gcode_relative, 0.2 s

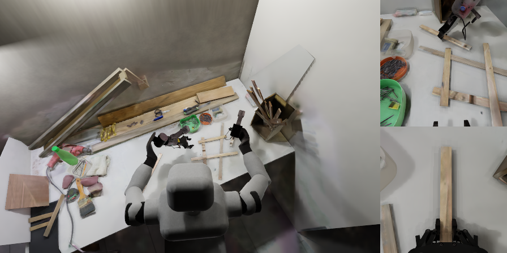R 571 -374 19, 47 -23 -85, -44 -90 0, 18. L 475 -28 79, 19 -73 -66, -97 -25 0, 45. Camera -118 2 1311, 51 -3 -86, -9 -100 -2

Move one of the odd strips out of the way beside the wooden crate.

T1 G91 G1 X0.1 Y-0.2 Z-1.7 A0.0 B0.0 C0.0 S5.0
T2 G91 G1 X2.6 Y-9.4 Z-1.4 A0.0 B0.1 C-1.1 S43.9
